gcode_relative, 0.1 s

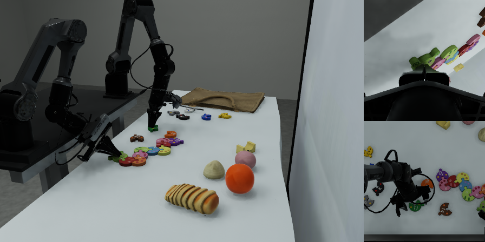R 185 -120 23, 76 22 -61, 21 80 56, 0. L 203 155 38, -23 -7 -97, -30 95 0, 71. Camera 627 -930 459, -25 91 -34, 96 27 0

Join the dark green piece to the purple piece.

T1 G91 G1 X-0.6 Y0.0 Z0.0
T2 G91 G1 X0.1 Y-0.4 Z0.6 A0.0 B0.0 C0.0 S72.1
